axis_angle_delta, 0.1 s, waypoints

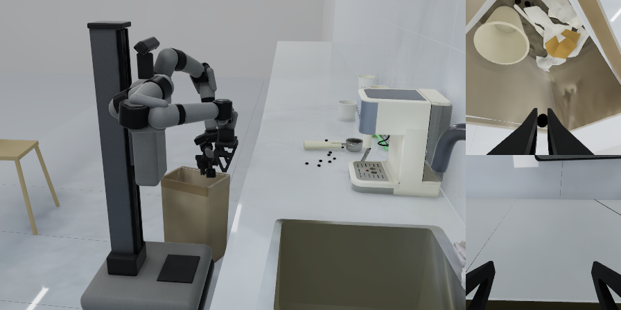R 308 -190 -15, 0 -1 -100, 3 100 -1, 89. L 124 390 -290, -30 34 -89, -89 -43 14, 9. Camera 484 -1691 573, -9 93 -34, 99 10 0

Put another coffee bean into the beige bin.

left position: 0.2 0.0 0.0; rotation: 0.46 -0.63 0.62 0.3; gripper: 0.3
